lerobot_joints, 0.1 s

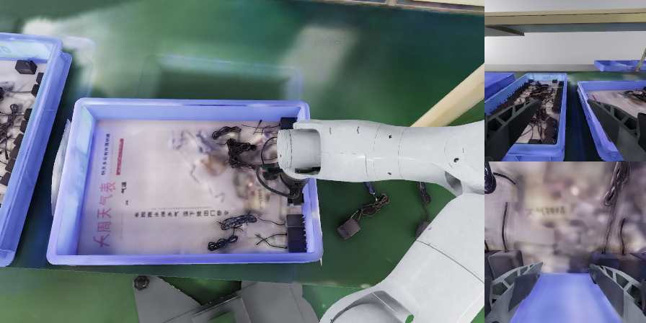R joints -149 32 114 -113 53 46 28, 315 -312 35, -4 -8 -100, 94 -34 -1, 78. L joints 104 -70 -149 -118 -11 38 -73, 360 410 262, 90 -35 -25, -36 -93 -2, 79. Camera 145 -59 868, 31 -17 -93, -35 -93 5
{"right_j1.pos": -149.2, "right_j2.pos": 31.7, "right_j3.pos": 114.5, "right_j4.pos": -113.2, "right_j5.pos": 53.3, "right_j6.pos": 45.6, "right_j7.pos": 28.1, "right_grip.pos": 99, "left_j1.pos": 103.9, "left_j2.pos": -70.3, "left_j3.pos": -148.9, "left_j4.pos": -118.1, "left_j5.pos": -10.7, "left_j6.pos": 37.7, "left_j7.pos": -73.3, "left_grip.pos": 100}

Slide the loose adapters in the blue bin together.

{"right_j1.pos": -144.7, "right_j2.pos": 31.8, "right_j3.pos": 113.2, "right_j4.pos": -114.9, "right_j5.pos": 51.6, "right_j6.pos": 46.6, "right_j7.pos": 31.1, "right_grip.pos": 91, "left_j1.pos": 103.9, "left_j2.pos": -70.3, "left_j3.pos": -148.9, "left_j4.pos": -118.1, "left_j5.pos": -10.7, "left_j6.pos": 37.7, "left_j7.pos": -73.3, "left_grip.pos": 100}
